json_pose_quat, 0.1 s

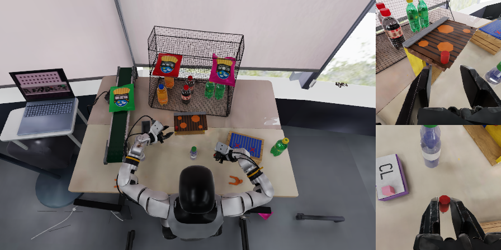R 286 -125 87, 27 59 -76, 93 -38 3, 14. L 394 116 169, 56 -76 -33, -80 -60 0, 37. Camera -146 44 1126, 51 -2 -86, -1 -100 2
{"right": {"position": [0.286, -0.125, 0.087], "rotation": [0.180, -0.775, -0.528, -0.296], "gripper": 0.014}, "left": {"position": [0.394, 0.116, 0.169], "rotation": [0.260, 0.729, -0.365, 0.517], "gripper": 0.037}}

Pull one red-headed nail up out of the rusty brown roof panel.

{"right": {"position": [0.278, -0.132, 0.064], "rotation": [0.168, -0.770, -0.556, -0.264], "gripper": 0.000}, "left": {"rotation": [0.259, 0.729, -0.365, 0.517]}}
